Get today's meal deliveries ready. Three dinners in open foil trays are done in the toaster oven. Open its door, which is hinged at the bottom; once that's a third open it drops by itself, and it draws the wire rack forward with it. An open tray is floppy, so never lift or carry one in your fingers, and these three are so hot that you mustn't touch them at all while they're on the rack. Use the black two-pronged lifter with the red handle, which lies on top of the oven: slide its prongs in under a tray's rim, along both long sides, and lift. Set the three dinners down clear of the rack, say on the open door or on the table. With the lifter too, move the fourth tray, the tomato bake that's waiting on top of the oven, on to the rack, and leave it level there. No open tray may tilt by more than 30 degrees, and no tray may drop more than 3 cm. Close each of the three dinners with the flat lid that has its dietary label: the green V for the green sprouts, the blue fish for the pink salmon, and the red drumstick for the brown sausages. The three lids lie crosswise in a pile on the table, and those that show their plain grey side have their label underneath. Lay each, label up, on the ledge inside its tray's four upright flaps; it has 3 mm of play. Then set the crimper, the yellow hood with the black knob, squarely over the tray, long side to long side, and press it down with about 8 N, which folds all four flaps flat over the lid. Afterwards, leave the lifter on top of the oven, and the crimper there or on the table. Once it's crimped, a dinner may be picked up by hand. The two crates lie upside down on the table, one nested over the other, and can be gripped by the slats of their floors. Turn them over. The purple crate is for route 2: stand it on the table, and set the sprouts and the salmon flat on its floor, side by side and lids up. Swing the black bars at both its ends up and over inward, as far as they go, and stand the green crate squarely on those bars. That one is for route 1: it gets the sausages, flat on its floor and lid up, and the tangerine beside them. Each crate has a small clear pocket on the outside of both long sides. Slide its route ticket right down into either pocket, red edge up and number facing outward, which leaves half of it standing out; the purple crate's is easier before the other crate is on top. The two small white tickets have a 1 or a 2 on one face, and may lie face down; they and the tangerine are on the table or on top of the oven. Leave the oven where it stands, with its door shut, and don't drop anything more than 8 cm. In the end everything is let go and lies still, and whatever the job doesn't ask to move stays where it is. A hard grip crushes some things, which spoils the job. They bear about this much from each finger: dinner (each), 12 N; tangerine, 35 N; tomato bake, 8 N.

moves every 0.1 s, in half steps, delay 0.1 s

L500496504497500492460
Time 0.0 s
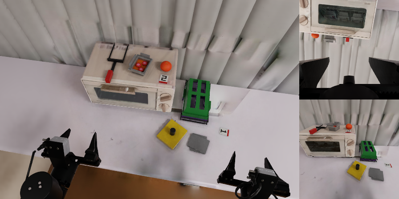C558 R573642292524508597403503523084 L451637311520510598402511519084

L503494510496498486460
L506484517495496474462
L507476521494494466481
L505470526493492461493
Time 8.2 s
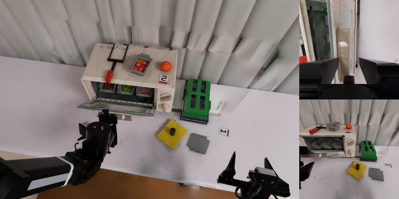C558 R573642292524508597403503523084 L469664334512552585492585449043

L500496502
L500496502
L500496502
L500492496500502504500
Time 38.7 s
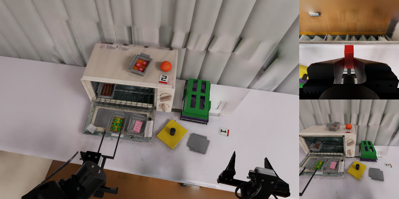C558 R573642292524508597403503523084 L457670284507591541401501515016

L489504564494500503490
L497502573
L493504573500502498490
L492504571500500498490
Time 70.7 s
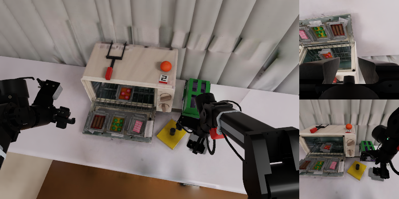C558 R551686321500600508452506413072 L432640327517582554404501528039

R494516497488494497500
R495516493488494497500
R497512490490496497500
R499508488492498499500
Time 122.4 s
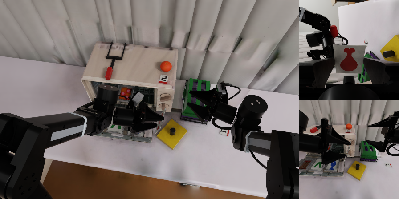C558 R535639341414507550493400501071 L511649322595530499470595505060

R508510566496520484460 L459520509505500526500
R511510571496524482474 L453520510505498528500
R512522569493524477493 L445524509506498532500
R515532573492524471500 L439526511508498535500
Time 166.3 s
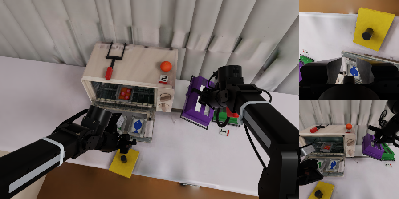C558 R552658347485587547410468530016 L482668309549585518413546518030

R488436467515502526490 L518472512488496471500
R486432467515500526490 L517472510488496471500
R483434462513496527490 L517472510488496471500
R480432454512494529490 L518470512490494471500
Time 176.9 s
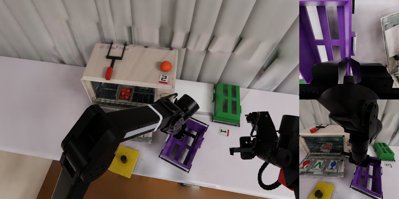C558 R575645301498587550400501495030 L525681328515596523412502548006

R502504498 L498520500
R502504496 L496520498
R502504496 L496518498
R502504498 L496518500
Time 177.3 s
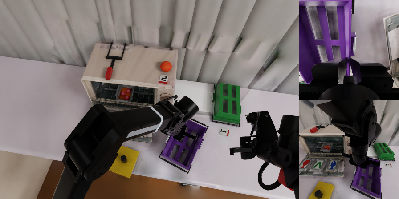C558 R575645301498587550400501495030 L525684329515596524412502548006

L496514498
L496508498
L496504498
L496504500
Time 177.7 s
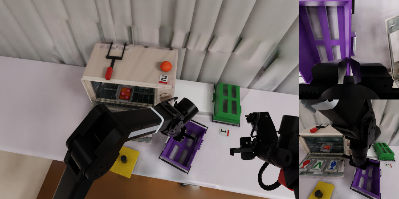C558 R575645301498587550400501495030 L525685329515596524412502548006

L496504498
L496504498
L496502500
hold
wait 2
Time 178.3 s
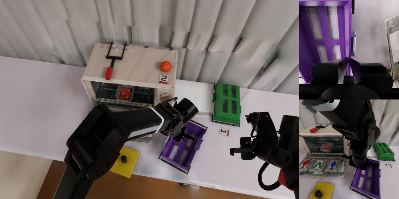C558 R575645301498587550400501495030 L525686328514596524412501548006

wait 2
L500500500500498500520
L500500500500498500520
L500500498500500500515
hold
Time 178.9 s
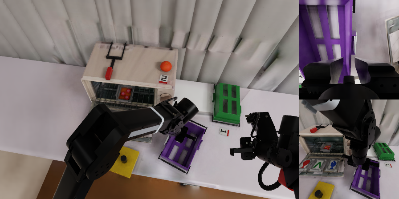C558 R575645301498587549400501495030 L525686329514596524412501547024

hold
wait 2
L498482496
L493464493
L473442495500494500500
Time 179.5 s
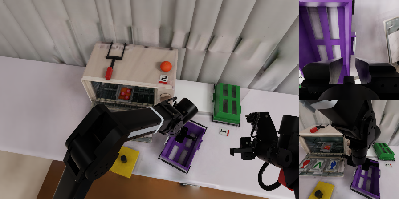C558 R575645301498587549400501495030 L524684328514596524412501548025

L455430497500490502500
L430434506500484502500
L413442514500480502500
L409468517498478502540
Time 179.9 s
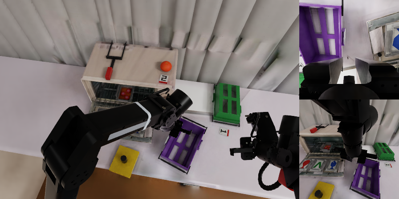C558 R575645301498587549400501495030 L516671329513596526409501541025

L417488514498480502540
L430500508498484500536
L443510509500486500517
L455518511502488498506
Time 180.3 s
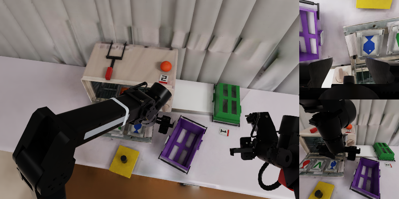C558 R575645301498587549400501495030 L500669331508596526405500530072

L463520508502490498500
L471514510502492498500
L479510509502494498500
L485510506
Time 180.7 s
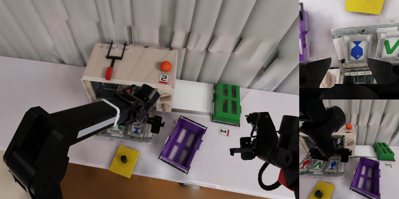C558 R575645301498587549400501495030 L493673332507596527403500524075

L486508504502496498500
L488508503
L491506505502496498500
L491506505
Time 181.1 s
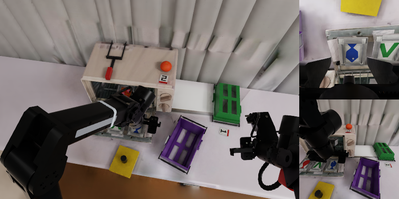C558 R575645301498587549400501495030 L490675332506596527402500521075

L490508503
L492506503500498498500
hold
hold
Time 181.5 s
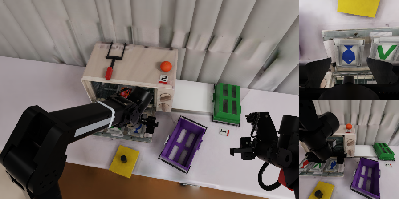C558 R575645301498587549400501495030 L488676333506596528402501519075

hold
hold
hold
hold
L500510504
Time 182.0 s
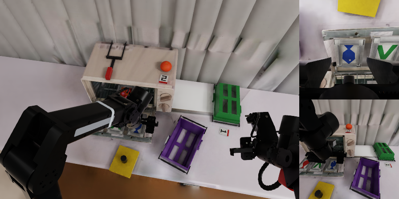C558 R575645301498587549400501495030 L488676333507596528402501519075

L503518506
L502522504
L500516502
L500512502
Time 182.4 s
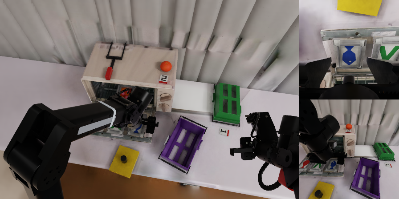C558 R575645301498587549400501495030 L489679334507596528402501519075

L500514504
L500518504
L500518504
L500512502
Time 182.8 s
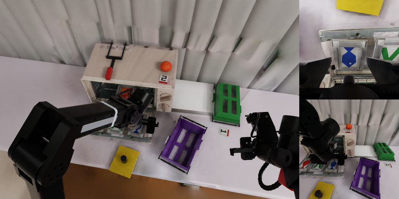C558 R575645301498587549400501495030 L489681334507596528402501519075

L500506500
hold
L500504498
L500504498
hold
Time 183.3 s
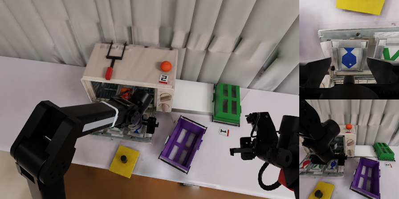C558 R575645301498587549400501495030 L489682335507596528402501519075

hold
L500500498500500502492
L500500498500500502492
L500500500500500502491
L498500500500500502495
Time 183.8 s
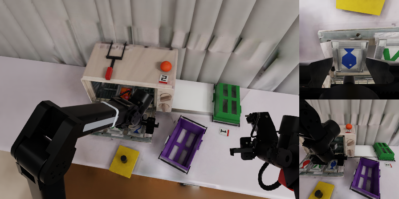C558 R575645301498587549400501495030 L489682335507596528402501519067

hold
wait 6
L502478500
L502454500
L528434495500514498500
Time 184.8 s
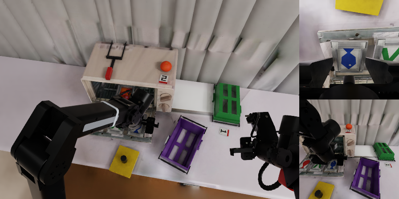C558 R575645301498587549400501495030 L489680334505596527402500520066

L549430492502526498500
L569448484500538500500
L572464481498540500500
L549482488498528500500
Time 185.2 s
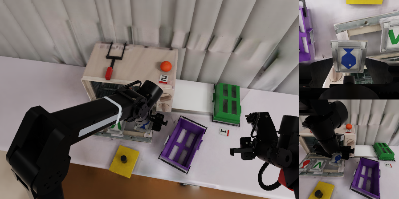C558 R575645301498587549400501495030 L499669334510596527407500536066

L545486489498530498500
L555484489498536500500
L565482488500544498500
L561486485500546498500
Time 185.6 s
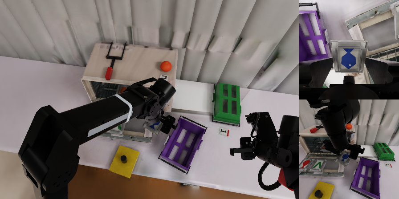C558 R575645301498587549400501495030 L509666332515596524416499555066

L547492488498544498500
L541496491498546498500
L535500492498546498500
L533502492500546498500
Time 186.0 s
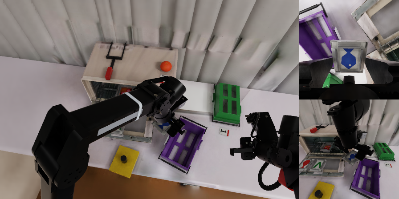C558 R575645301498587549400501495030 L517665331521596518435500576066

L533502490500546498500
L533500490500548498500
L533500490498548498500
L533502490498548498500
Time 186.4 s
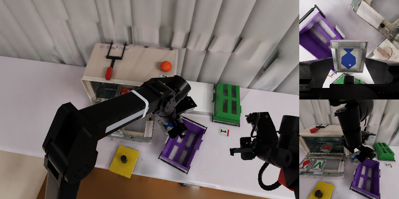C558 R575645301498587549400501495030 L523665330524596512459499591066

L531502488498548498500
L531502486498548498500
L531502486498546496500
L531502486498546496500
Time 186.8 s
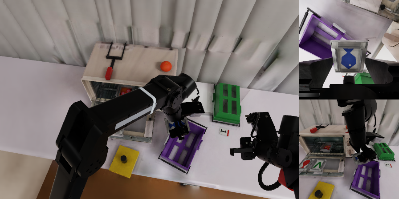C558 R575645301498587549400501495030 L528666329526596505486499599066

L533502486496548497500
L533502486496548498500
L530504484496548498500
L528504483496546498500
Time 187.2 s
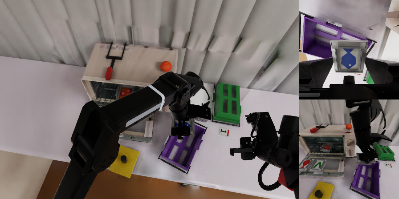C558 R575645301498587549400501495030 L534667328525597496518499598066

L528504483496546497500
L528506483496546498500
L518512484494532499500
L508518485494518499500
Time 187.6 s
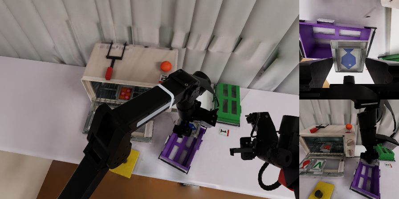C558 R575645301498587549400501495030 L539668328524597491541498591066

L505516489494508497500
L505514493494504497500
L507516491494504497500
L507516493495504495500
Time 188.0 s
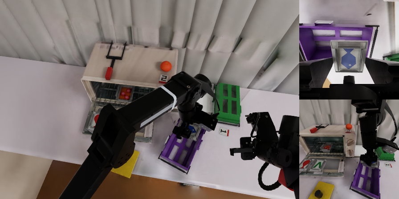C558 R575645301498587549400501495030 L539671327522597489546500589066

L507514493495504495500
L507506495495502495500
L507500495495500495500
L505500495496500497500
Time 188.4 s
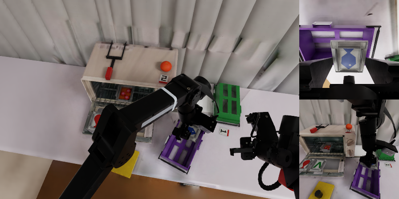C558 R575645301498587549400501495030 L539673327522597488547500588066

L505500493496500497500
L505500493496500497500
L503500494496500497500
L503498496
hold
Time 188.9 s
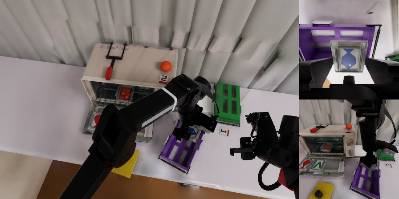C558 R575645301498587549400501495030 L540674326523597487548500588066

hold
hold
hold
L500518502
L502538504
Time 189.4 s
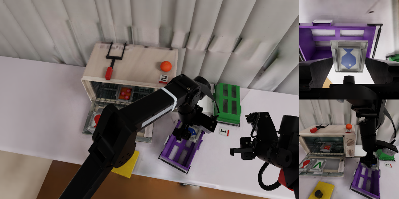C558 R575645301498587549400501495030 L540674326523596487548501588066

L502548504
L502546504
L502536504
L502528504500498500500
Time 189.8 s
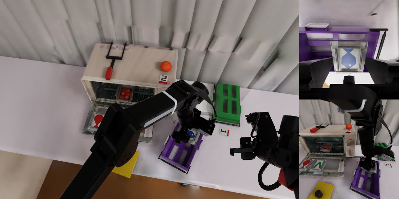C558 R575645301498587549400501495030 L540681326523596487547501588066

L500520502
L500518500
L500518500
L500520500
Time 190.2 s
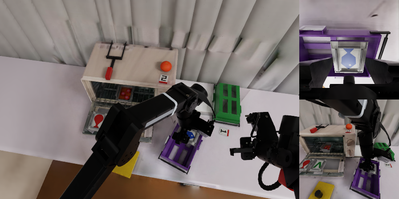C558 R575645301498587549400501495030 L540685327524596487547500588066

L498522498
L498520500
L500516500
L500510500
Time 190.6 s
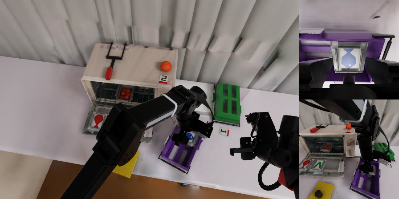C558 R575645301498587549400501495030 L540688327524596487547501588066

L500506500
L500504498
L500504498
hold
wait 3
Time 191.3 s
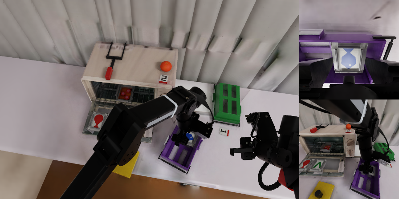C558 R575645301498587549400501495030 L540689327523596487547501588066

hold
L500500500500500500504
hold
hold
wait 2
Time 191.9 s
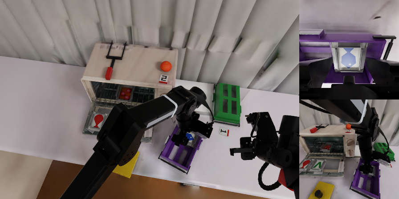C558 R575645301498587549400501495030 L540689327524596487547501588069

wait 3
L500478500
L500456500
L498424500
L496404498500498500500
L483426492500482500500
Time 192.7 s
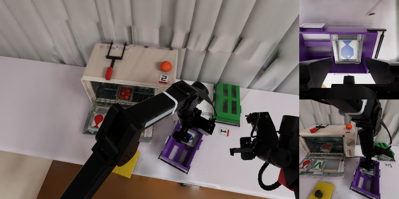C558 R575645301498587549400501495030 L541680327525596488547500588069

L472456485498466502500
L470478487498458502506
L473482495502456500506
L475480497504454498500
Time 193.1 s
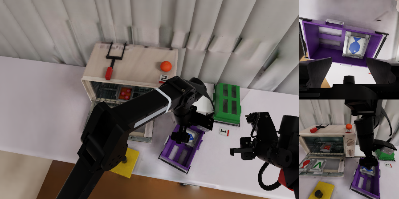C558 R575645301498587549400501495030 L535672324525596490529503596073

L475480497504454498500
L474480499504454498500
L472480499504454500500
L470482502504454500500
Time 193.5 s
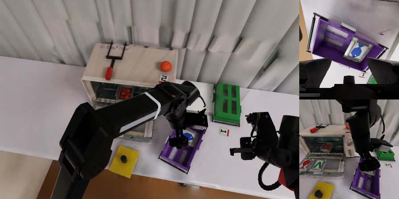C558 R575645301498587549400501495030 L530669321527596497502502600075

L466484504504454500500
L463488507504454498500
L457490511504454498500
L452492516504454500500
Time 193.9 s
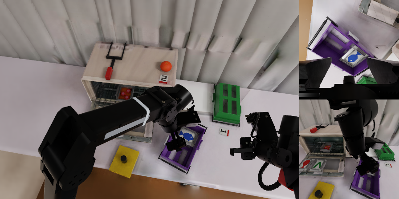C558 R575645301498587549400501495030 L522667320526596505474502597075

L448494518504454500500
L444496521504454500500
L440498523506454499500
L437500526506454499500
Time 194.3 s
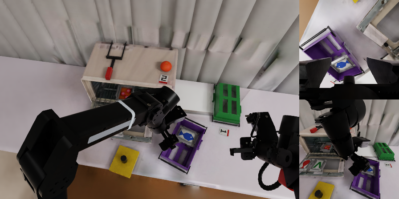C558 R575645301498587549400501495030 L512668321523597512449502586075

L435504528506454499500
L431506532506454499500
L427506533506454499500
L453500526506470499500
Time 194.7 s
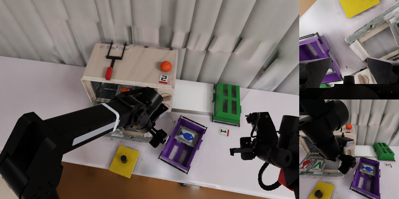C558 R575645301498587549400501495030 L499670324519597518427502568075

L453502526506472499500
L441506529506468499500
L447504527504472500500
L449504526506470499500
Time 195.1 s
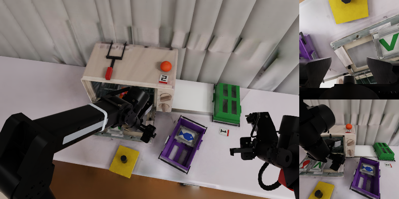C558 R575645301498587549400501495030 L489672327515596521415502553075

L443506527506468499500
L447504527504472502500
L455502526506476501500
L458502523506478501500
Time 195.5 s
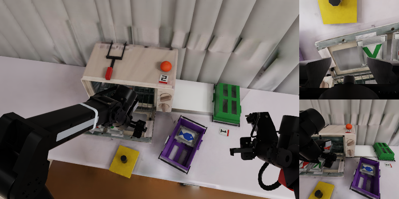C558 R575645301498587549400501495030 L480674330512596524407502538075

L458502521504478502500
L464500520506482501500
L472500515504486502500
L475498513504488503500
